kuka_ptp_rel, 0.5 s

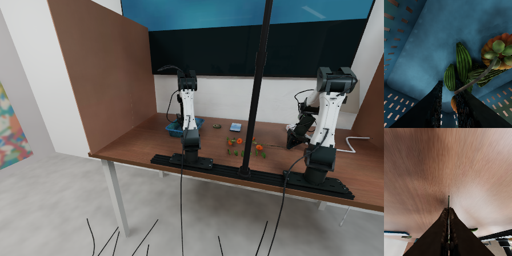R joints -9 109 63 -50 -18 74, 302 -245 21, -4 31 -95, -99 -12 0, 1. L joints 22 124 86 -54 0 -16, 362 398 17, -1 -1 -100, 61 -80 0, 24. Camera -597 77 459, 89 25 -38, 27 -96 0

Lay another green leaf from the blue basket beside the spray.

R: GRIP(0.4)
L: PTP_REL {A1 0.01, A2 -0.67, A3 2.68, A4 -3.37, A5 0.26, A6 0.01}
L: GRIP(13.0)
